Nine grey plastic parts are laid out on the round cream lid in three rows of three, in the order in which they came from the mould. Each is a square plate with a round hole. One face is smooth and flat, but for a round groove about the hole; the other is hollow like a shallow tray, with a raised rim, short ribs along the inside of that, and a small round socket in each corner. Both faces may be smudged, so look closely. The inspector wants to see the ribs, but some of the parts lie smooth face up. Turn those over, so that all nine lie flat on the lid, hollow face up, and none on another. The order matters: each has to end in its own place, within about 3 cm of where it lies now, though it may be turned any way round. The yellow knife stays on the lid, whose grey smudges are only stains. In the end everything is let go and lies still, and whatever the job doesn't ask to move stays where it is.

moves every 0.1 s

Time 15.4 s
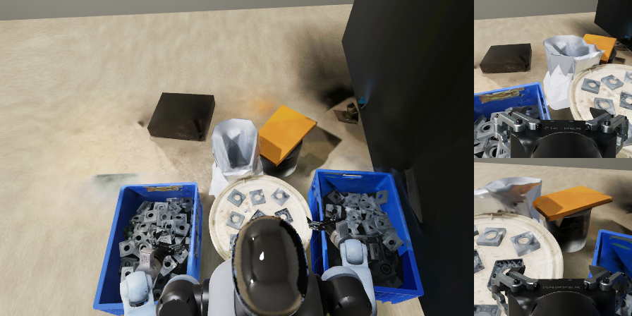C556 R588820385476555580595499530103e594768237 L428786349520557580597501476104e441748204

L504504501499503501500
L509508502499507502500
L520518504497515504500e454487506
L527526505495522506500e437486515
L534533504493527507500
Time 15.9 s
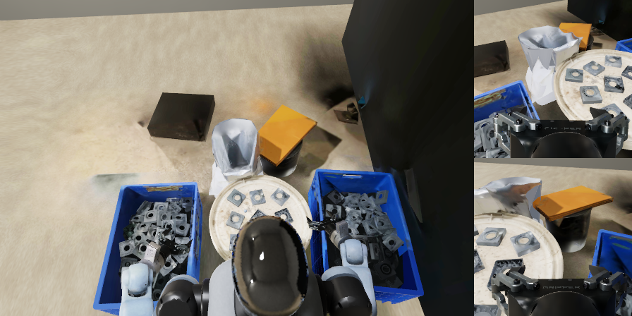C556 R588820385476555580595499530103e594768237 L437793351534563570588505452104e424745210

L535535506493528508500
L536534508494528508500
L536534508494529508500
L536534507494529508500
L535534508494529508500
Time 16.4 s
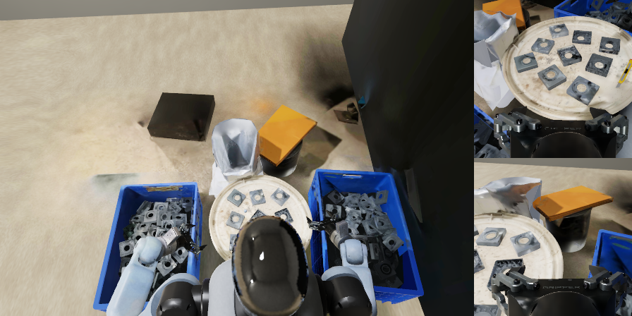C556 R588820385476555580595499530103e594768237 L453809353551574543556509418104e396743233

L538538508494529508500e468505581
L538541510494529508500
L540543509494528508500
L540543511495527508500
L534534509496520505500
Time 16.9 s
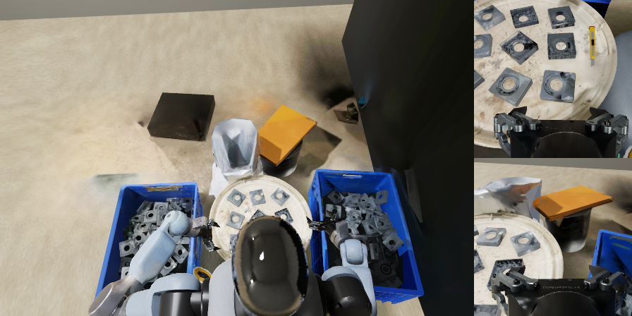C556 R588820385476555580595499530103e594768237 L473830356552585506507503400104e392753272

L525525508497514504500
L511514504498507502500
L506505503
L499502501
Le498497503
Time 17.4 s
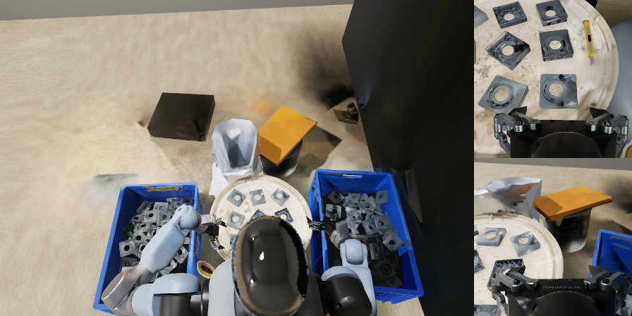C556 R588820385476555580595499530103e594768237 L480836357550586498495500400104e398758282

hold
hold
hold
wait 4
L507508499
L515516498
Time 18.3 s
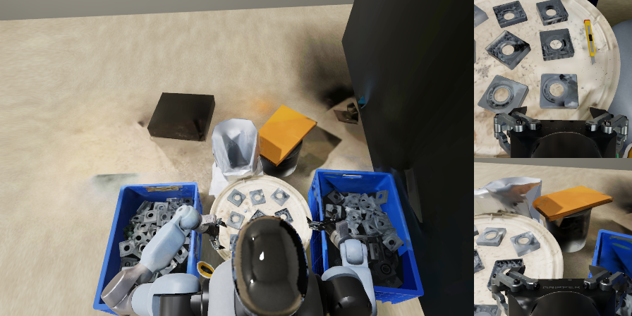C556 R588820385476555580595499530103e594768237 L481838358550587498495501400104e398758283

L522525496
L523529496
L518526496
Re507496499 L514521497
Re508496499 L507514499
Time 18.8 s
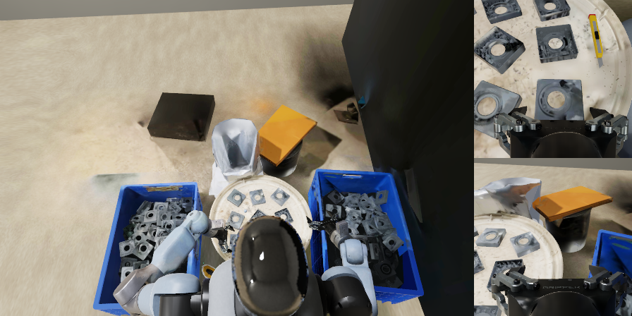C556 R588820385476555580596500529103e595767237 L489849357550587498495500400104e405764284

L505507498
L502503500500500501460
L503501500500501501460
L502500500500501500460
L501500500500500500460
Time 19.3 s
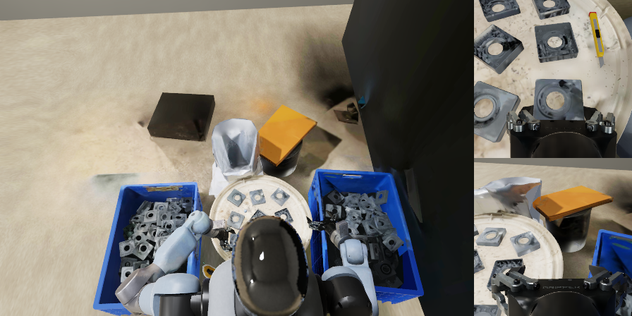C556 R588820385476555580595499530103e596767237 L490851357549587497495500400081e406764285

L501500499500500500460
L502500499500500500460
L502493499
L502486499
L501470500500500499490
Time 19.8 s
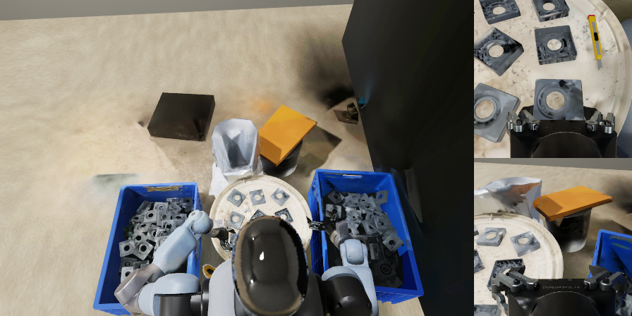C556 R588820385476555580595499530103e596767237 L490847356549587497495499400081e405764285

L501459501500499498490
L503456504496495494490
L504460504492491490490
R493500498499500503500e505498500 L502473506487485486490
R486500497497499507500e505498501 L502484505483482483490
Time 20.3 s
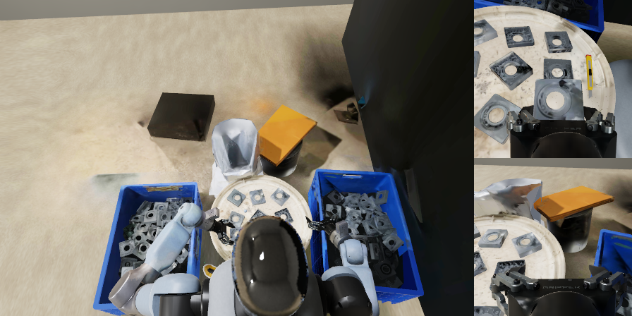C556 R586820385474555579595503530103e597767237 L492829358564576494510484402081e403762283

R470500493493498514500 L502494504480480482490
R457498492491498521500 L502495505480479482490
R447496490490498526500 L502496504480479482490e506506487
R444497489489497527500e497505508 L502496504480480481490e505505486
R443498489489497528500e500504509 L499498504480480482490
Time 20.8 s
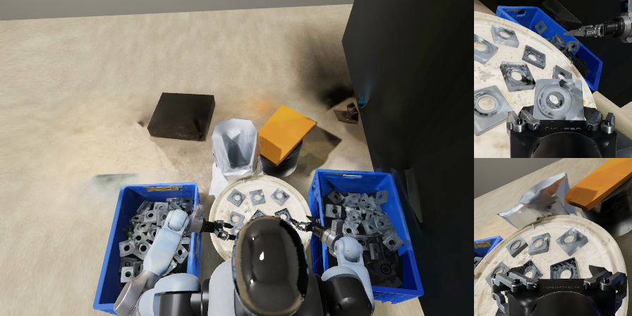C556 R562819380447551568583547530103e595769240 L494824361588548499530444422081e407766276

R445500488488497527500 L501496504480480482490
R443500487488497528500 L503496503480480481490
R442499488488497528500 L503495504481479481490e513508476
R444503487487497526500e516499514 L502496503480479481490e512506474
R444502486487497527500e508503515 L502497501480481482490
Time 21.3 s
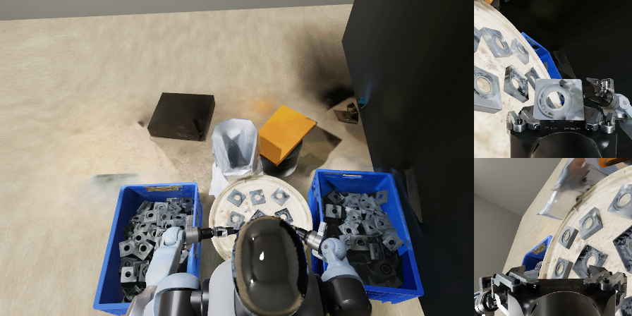C556 R533817374423530556547587518103e597771245 L495820364596520521527413459081e415771265

R440502488488497527500 L503496503480481481490
R436502491488497527500 L503495503480480481490e500496475
R438500494489497525500e485513523 L503499499482483484490
R446501495491497521500e487512523 L505497497484484485490
R465502498494498513500 L504495499488488488490e505498481
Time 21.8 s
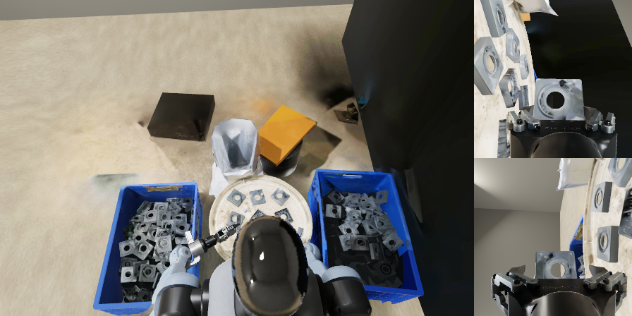C556 R506817370413505549508600503103e591776254 L496817367588503547507400494081e419772253

R480502499497499507500 L503497498493493492490e496495490
R494500501499500503500e506500508 L502499499497498497490
R497499501e508499506 L503500497
L501498499
L501498499
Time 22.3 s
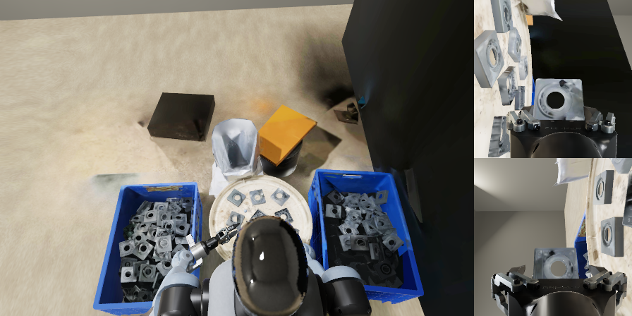C556 R501817370413501549501600501103e591776257 L497817367585501552500400500081e418770251

hold
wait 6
R493500503
R486500506
R481499509e504502517 Le485493507
R482500510e508501520 Le480491510
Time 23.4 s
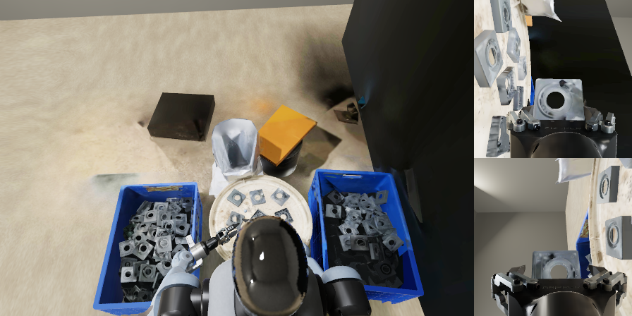C556 R496817373413501549501600500103e591777260 L496816367585500553500400501081e416769252

R488502505 L501502499
R493501503 L502501500
R498501502500500500460e509498508 Le490495507
R499500501500500500460e510498507 Le490495506
R501502499500499499460
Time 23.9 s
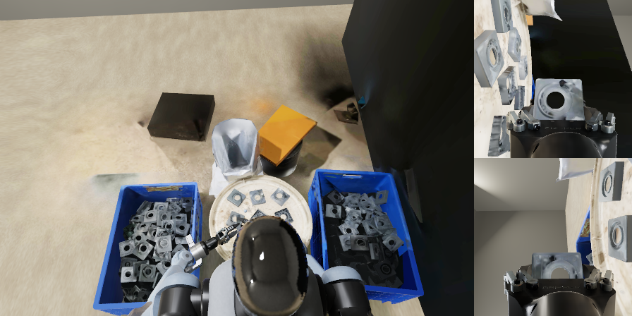C556 R493817374413500549501600500080e593777265 L496816366585501552500400501081e411767254

R501501499500500499460
R501501499500500499460
R501501499500500499460
L501500500501500500524
L501500500500500500524
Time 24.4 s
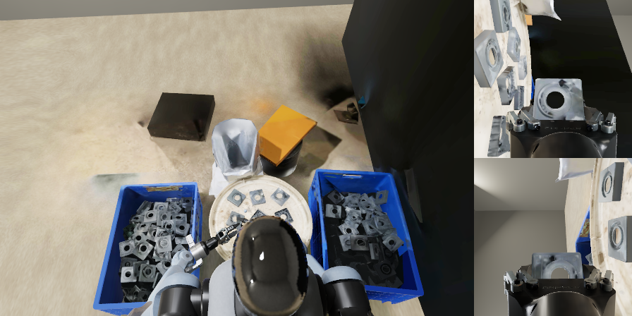C556 R493817374413501549502600500080e594777265 L497816366585500552500400500089e411767255

L501500500500500500521
L500500501500500500507
hold
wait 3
R500501500501499499490 L492500495
R499501499503498497490 L483499490
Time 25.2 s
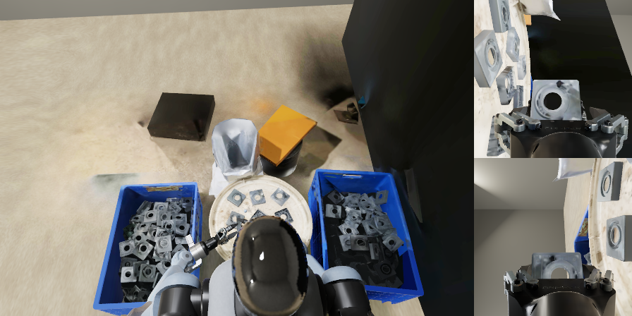C556 R493818374412502548503600501080e595776266 L495816366585500552500400500103e409766255

R498503497507493491490e523493521 L464501490e472479501
R497505495511489486490e531489529 L452499493e465473507
R496505495515486481490 L450501512
R493506491517484479490 L457499529
R494505492518483479490e526484534 L462496539
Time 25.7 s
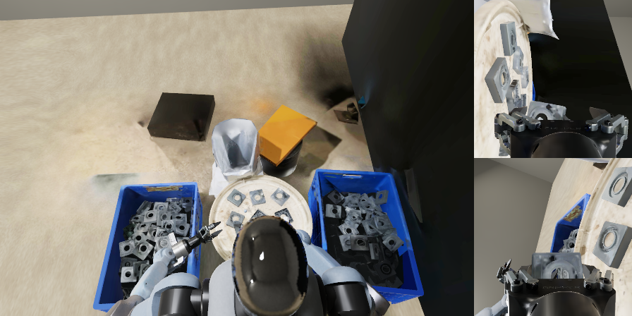C556 R492822370407522530530591528080e607772278 L475815370586500551500400500103e399759261

R494505492518483479490e525482537 L464496539e488493535
R494505492518483478490 L475498528e486490530
R493504491517483478490 L483500518
R493504491517483478490 L493502507
R493504491518483479490e510483536 L497501503
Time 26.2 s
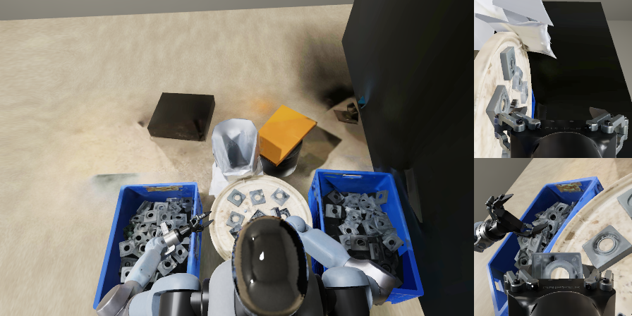C556 R490827365416553514549559564080e614764294 L465814380585500552500400500103e396757272

R493505490518483479490e508481540 Le489488510
R495506490518483478490 Le487486512
R493511489517483478490 L500502498
R491517490517483478490
R492526490515484480490e486473561
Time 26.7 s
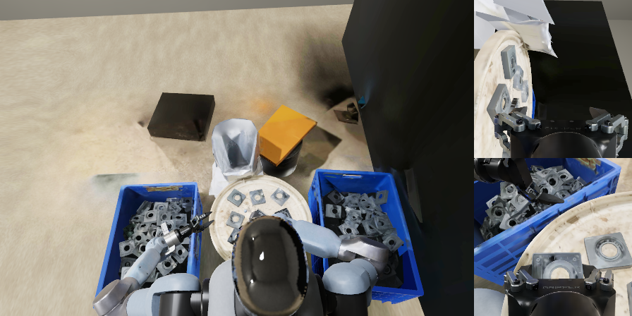C556 R488833361437577513543520588080e614758312 L466814380586500552500400500103e393754275

R496532492514485481490 L498499501e492490508
R498533495510490487490 L498499501e491488510
R499530497506493492490
R502524500502498496490e489493516
R500516501e492490517
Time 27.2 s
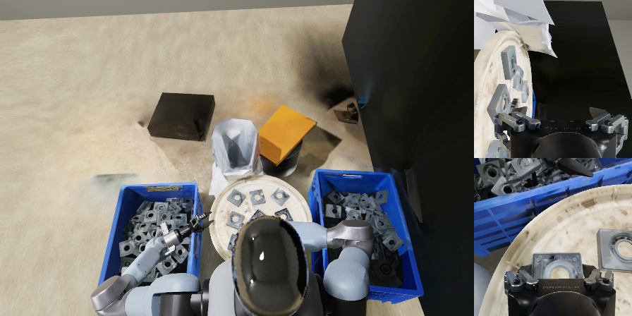C556 R486848358451586517531499595080e605751329 L466814380585500552500400500103e391751278

R501509505 Le495493507
R500505502 Le494491509
R500502501e497493509
R501502500e498493508
R501502501
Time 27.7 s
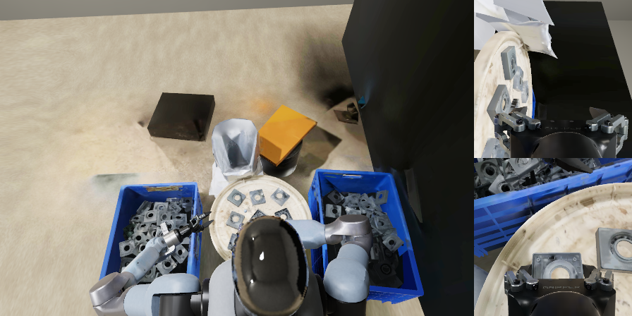C556 R486850359451586517531499595080e604749332 L465814380585500552500400500103e390749280

R501502501
R501502501
R501502501
R501502501
R501502500
R501502500
R501502500500500500521
R501502500500500500521
R502501500500500500518
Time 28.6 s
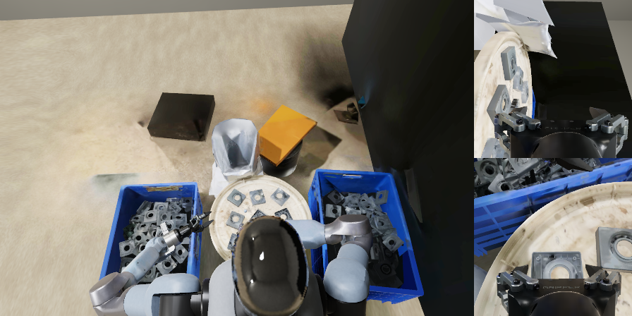C556 R486850359452586517531498595097e604748333 L465814380585500552500400500103e390749280

R500500500500500500506
hold
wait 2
R503494499
R506487498
R514474499e517476508
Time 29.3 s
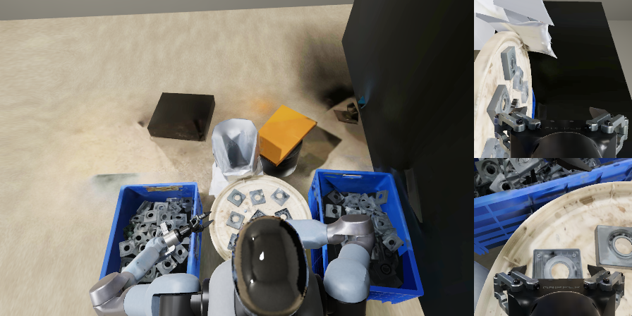C556 R489847358452586517531499595100e606746333 L465814380585500552500400500103e390749280

R519463500e523468509
R518467518501501500500
R515477531500503500500
R512487550501506501500
R513495561501507500500e494479518
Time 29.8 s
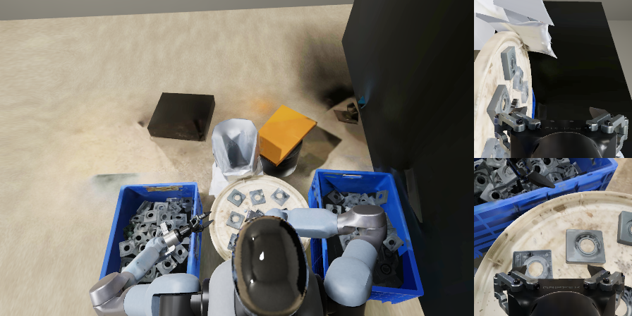C556 R496836371452586519536500593100e612736336 L465814380585500552500400500103e390749280

R509498549501506500500e491479520
R506498536502503499500
R504501514
R501500505
hold
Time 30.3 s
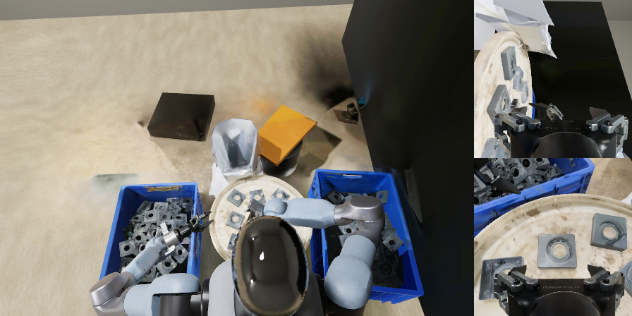C556 R499836383454586522540498592100e610730341 L465814380585500552500400500103e390749280

hold
R493512504
R486524508
R483532508
R485535509499500500500e470510511
R490525507e477503511 Le496494507
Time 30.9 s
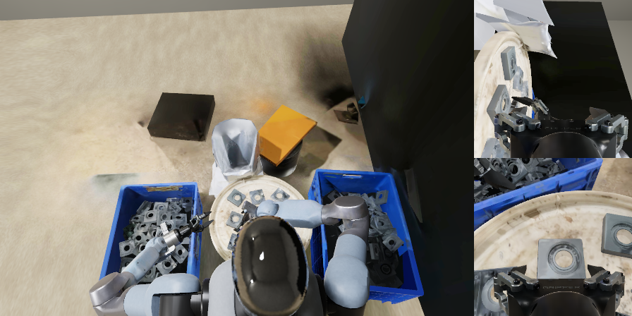C556 R491846385452585521539499592100e600736344 L465814380585500552500400500103e390749280

R498514507 Le495493508
R500504506501500499460
R499501502500500500460
R500500500500500500460
R501500501500500500460
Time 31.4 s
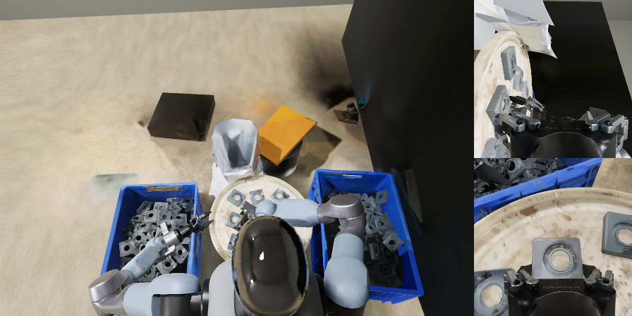C556 R490850386453586521539499592081e597736346 L465814380585500552500400500103e389747282

R500500501500500500460
R501500501500500500460
R501493501
R501486501
R500470501
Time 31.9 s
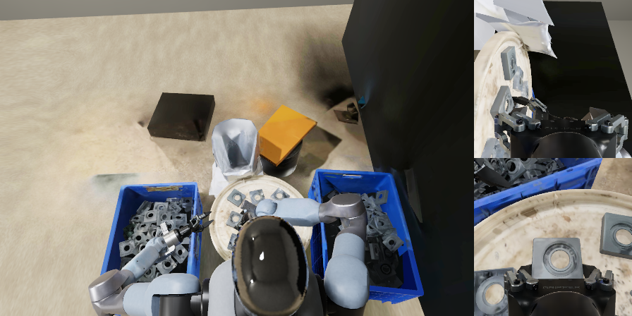C556 R491847386454586520539499592081e599734346 L465814380585500552500400500103e388747282

R498458501500501502490e513474507
R497456501496504508490e519475502 Le497495506
R498460500493507512490 Le497494507
R502473499488512518490
R498480498486514523490
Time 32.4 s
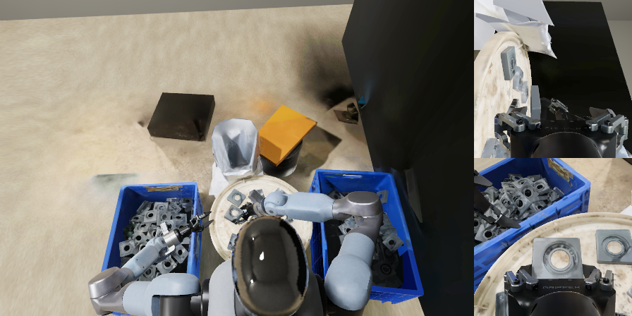C556 R490828386438577517549521585081e609728343 L465814380585500552500400500103e388746284

R504491497484516523490
R504493499483516523490
R503493500484516523490
R504494501484516523490 Le498495506
R504494499484516523490 Le497494507
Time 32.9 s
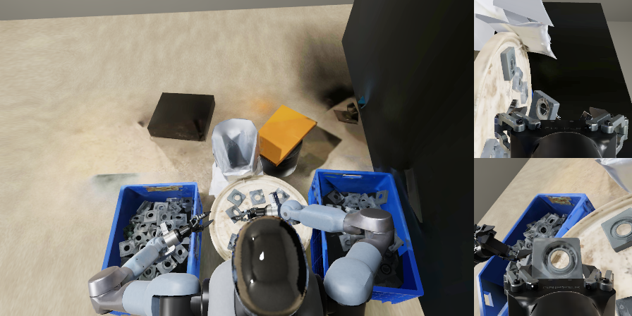C556 R490824384416552517551561561081e617736332 L465814380585500553500400500103e387745284

R505494501484516523490
R505494499484516523490 L507501501
R505495500484516522490e501529469 L512501503
R505495499483516523490e498530468 L527502506
R504494499483516524490 L539503508
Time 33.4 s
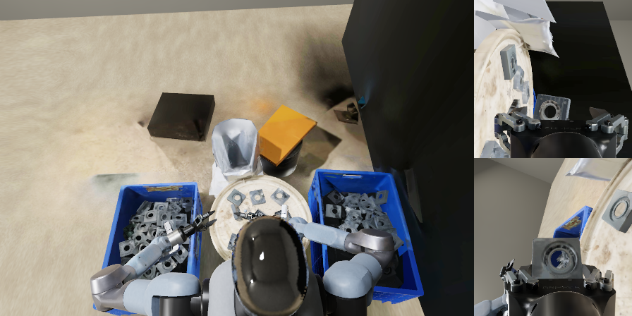C556 R492819384407517534526594521081e618750317 L472815382585501552501400500103e389746287

R503495498485515521490 L545502509
R503495499486514519490 L544502510
R501495499490509514490 L532501508
R500498499494506509490 L521500505
R501498502498503504490 L508501502
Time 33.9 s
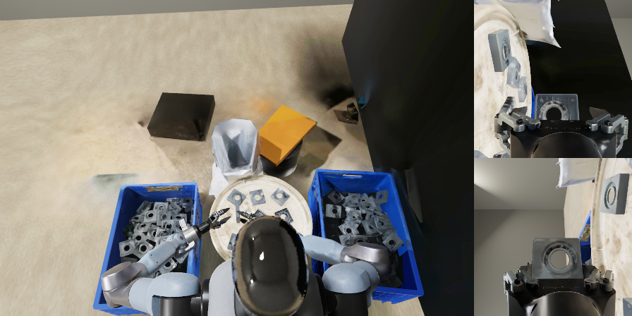C556 R492817383412502548502600501081e615758308 L487816385585500552500400500103e394752289

L504500501
R501499502
R501498502
R501498502
Re500502496
Re500502496
hold
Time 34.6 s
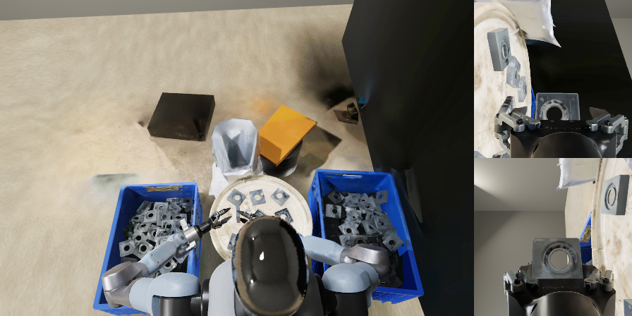C556 R492817383413501548502600501081e615759307 L488816386585500552500400500103e394752290

hold
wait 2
L507500503
L513501507
L517499510
L517500512
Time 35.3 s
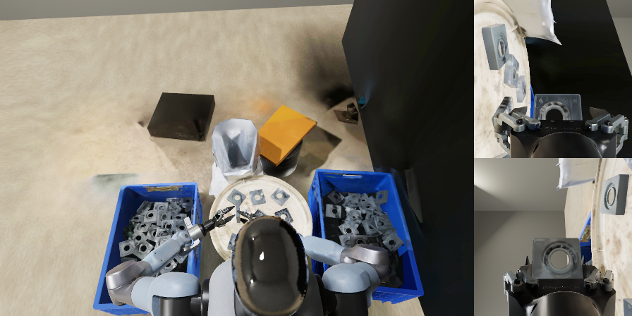C556 R492817383412501548502600501081e615759307 L493816388586500552500400500103e397754291

L511500509
L506500505
L500501502500499501460
L500501501500499500460
L500500499500500500460
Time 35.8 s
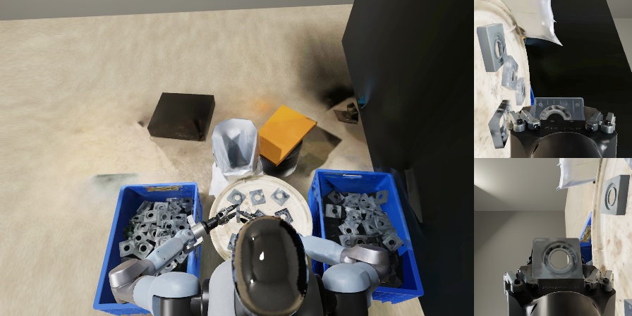C556 R492817383413501548502600501081e615759307 L496817391585501553501400500081e398756293

L500499499500500500460
L500499499500500500460
L500499499500500500460
R500501499500500500524
R500501499500500500524
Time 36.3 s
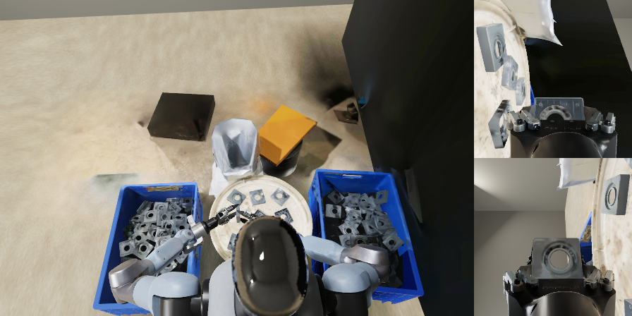C556 R492817383412501548502600501089e615759307 L496816390585501553501400500081e398756293

R500501499500500500521
R501500501500500500507
R501500501
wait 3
R509500497 L500501500501500502490
R517500492 L499502500501501504490
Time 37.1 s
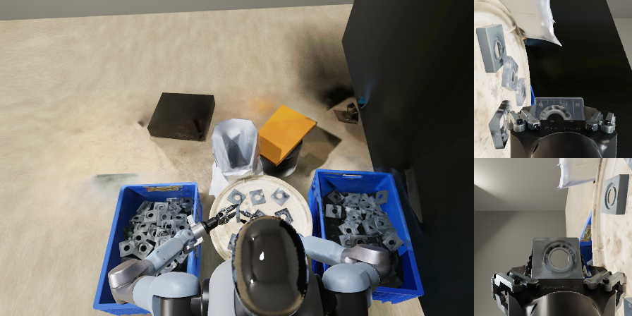C556 R494817382412501548501600501103e616758307 L495817390585502553502400500081e397755293

R531501494 L499505499502503512490
R538500498 L499507501503504519490
R530500521 L500504503504505525490
R517500541e493503508 L502505501505506529490
R508495552e485507513 L502502501506507529490
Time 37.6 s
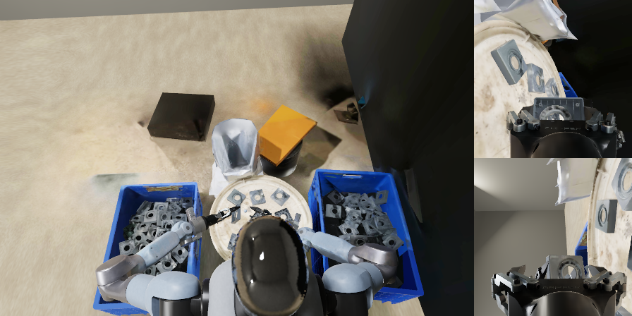C556 R506817387412501547501600500103e620755306 L493823391582532548539408495081e391747293

R509498551 L503503501505507529490e493488503
R507500536 L502504502505506529490e497494505
R505499525 L503502502505506529490
R503501511 L502504501505507530490
R501499505 L504503502505507529490
